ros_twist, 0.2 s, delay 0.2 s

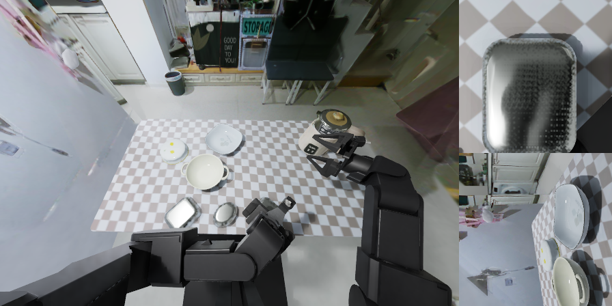R 457 -240 237, 66 70 -28, -16 -24 -96, 99. L 258 -98 106, 30 -30 -90, -71 -70 0, 100. Base. Camera 219 26 615, 50 2 -87, 2 -100 -1

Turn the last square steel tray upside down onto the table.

right_twist: {linear: {x: 0.000, y: 0.000, z: 0.000}, angular: {x: 0.00, y: 0.00, z: 0.00}}
right_gripper: {position: 0.100}
left_twist: {linear: {x: -0.007, y: 0.011, z: -0.003}, angular: {x: 0.01, y: 0.01, z: 0.00}}
left_gripper: {position: 0.100}
cmd_vel: {linear: {x: 0.000, y: 0.000}, angular: {z: 0.00}}
